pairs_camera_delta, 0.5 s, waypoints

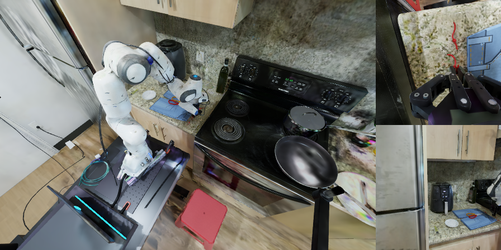R 46 -73 1125, 0 60 80, -76 -52 39, 13. Camera 881, -1 -61 -80

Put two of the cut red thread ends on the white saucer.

position x=+0 y=-34 z=-47 rotation rx=-0.4 ry=-0.1 rz=-0.4 grip=-12
